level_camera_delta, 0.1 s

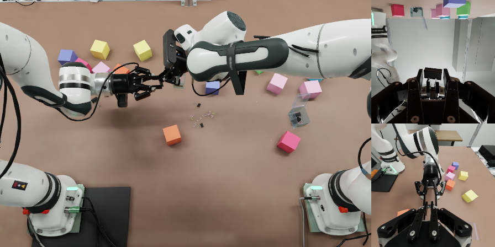R -93 798 480, -64 77 -3, -5 -1 100, 13. L -111 832 480, 100 2 5, -5 0 100, 38. Camera 1036, -1 94 35, 100 1 0

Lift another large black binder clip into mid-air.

R500500500500500500487 L477499499500500500524
